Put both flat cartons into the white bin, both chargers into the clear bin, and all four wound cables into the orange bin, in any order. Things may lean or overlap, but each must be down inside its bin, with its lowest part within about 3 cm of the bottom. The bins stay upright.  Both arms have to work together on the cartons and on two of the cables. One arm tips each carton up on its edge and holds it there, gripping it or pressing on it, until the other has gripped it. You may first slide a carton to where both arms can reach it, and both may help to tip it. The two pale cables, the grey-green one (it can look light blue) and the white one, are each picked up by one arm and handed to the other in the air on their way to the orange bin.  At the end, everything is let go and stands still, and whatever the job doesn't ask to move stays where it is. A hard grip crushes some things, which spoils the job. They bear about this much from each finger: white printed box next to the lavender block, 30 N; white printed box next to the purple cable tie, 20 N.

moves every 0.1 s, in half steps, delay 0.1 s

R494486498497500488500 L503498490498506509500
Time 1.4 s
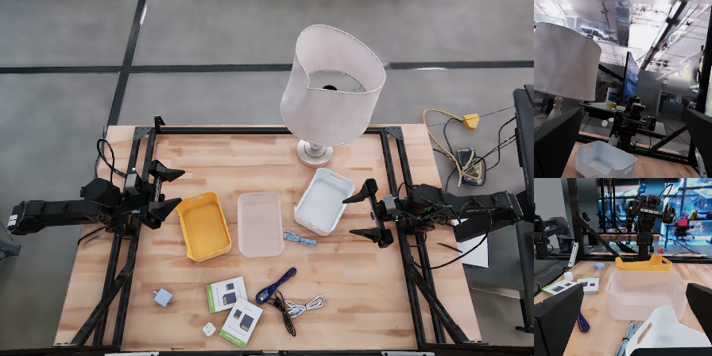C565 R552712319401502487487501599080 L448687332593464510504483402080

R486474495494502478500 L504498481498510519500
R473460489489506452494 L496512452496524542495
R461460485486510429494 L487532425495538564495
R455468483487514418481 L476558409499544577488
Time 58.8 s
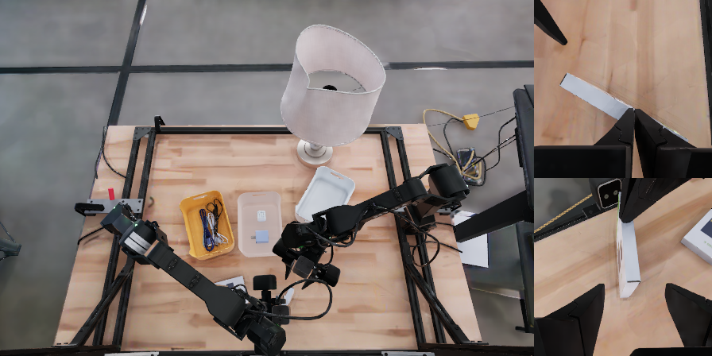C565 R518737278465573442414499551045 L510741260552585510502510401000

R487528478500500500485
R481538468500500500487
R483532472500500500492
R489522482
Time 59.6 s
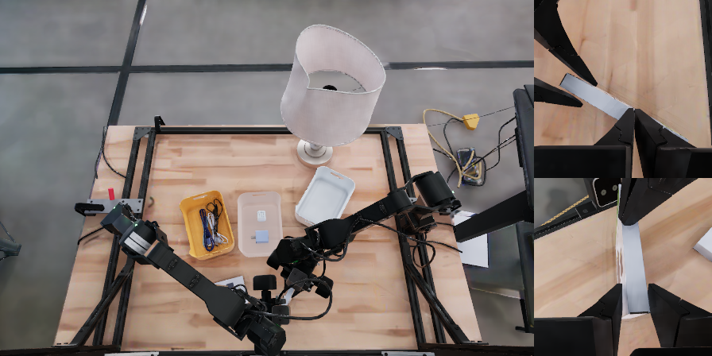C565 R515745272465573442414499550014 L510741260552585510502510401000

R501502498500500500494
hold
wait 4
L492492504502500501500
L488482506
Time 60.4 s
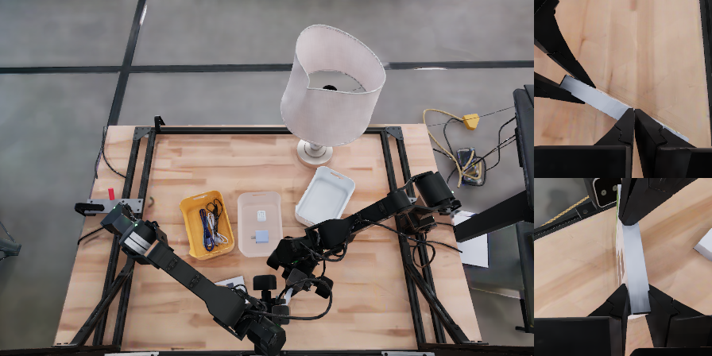C565 R515745272465573442414499550010 L510741260551585510502510401000

R500494500 L459470514505510514500
R499486502 L432464524509518524500
R504454505500508493500 L396482532513530540517
R506422512500514487500 L374506537515536549517
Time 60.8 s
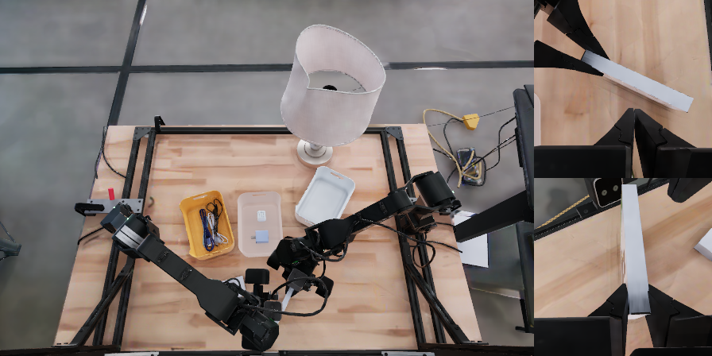C565 R515742272465574442414500551010 L497735265539592511490516402003

R510400530499536474500 L366524541513538555532
R518396546499554462500 L363534542511538558521
R519408557499572454500 L372544536507534553531
R522426564502580454500 L382550536504530548521
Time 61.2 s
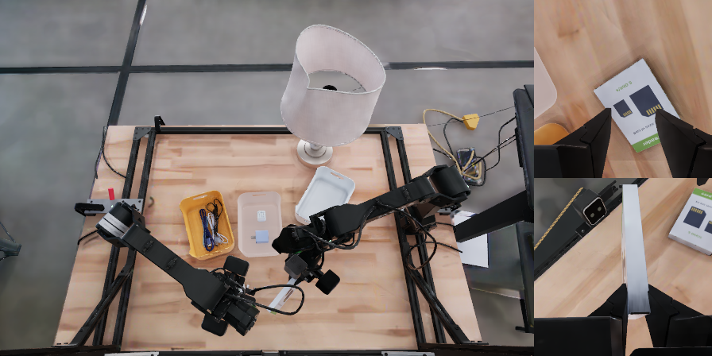C565 R518723281467583455439518577010 L469741274503599512459513410042

R523442565503582457500 L419542524500520533516
R523450565500584460500 L451528515500512520506
R522460567503588467500 L480512503500504507500
R522466567505590471500 L494504501
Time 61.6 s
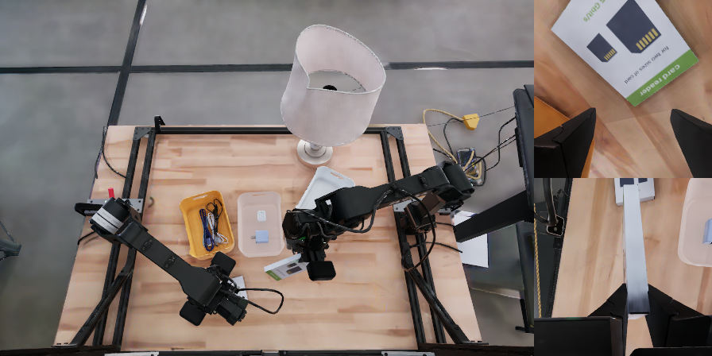C565 R522712294471593476499525597010 L457747278487598514449506414058

R522472567504590475500
R522476567506590479500
R521484571509592484500
R521488571511594488500
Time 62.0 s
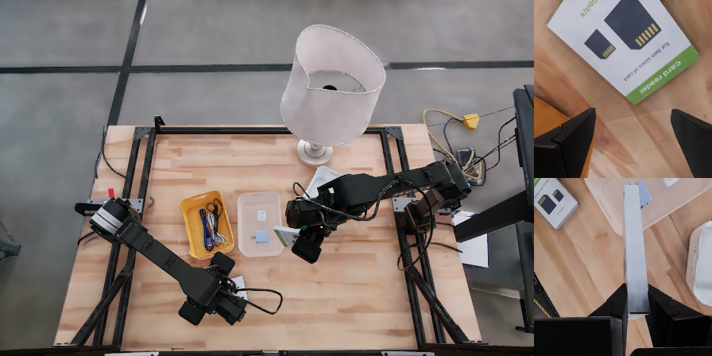C565 R526708307478598499560515578010 L457747277488598514449506414058

R521496571514594495500
R523502570516592499500
R523514570519592502500
R523522572522592504500
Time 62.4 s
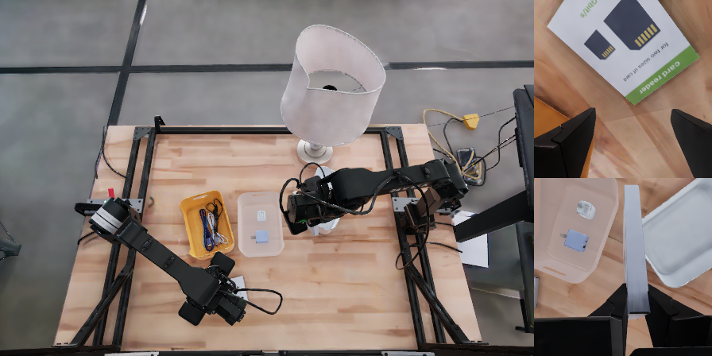C565 R530708322487597522596507527010 L457747277488598514449506414058

R521544571526588505500
R521562571530586503500
R518582556525566494500
R513592542520548487500
